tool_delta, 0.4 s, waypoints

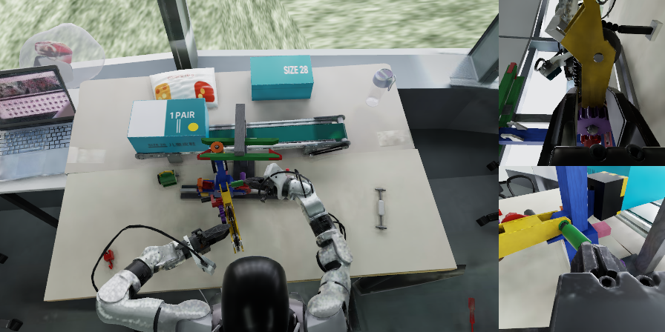R -21 951 419, -92 25 30, 33 7 94, 0. L -76 942 275, 88 3 48, 0 100 -6, 24. Camera 1063, -1 90 45, 100 2 0

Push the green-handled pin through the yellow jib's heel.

R500495505501500500500 L499501501500500500476
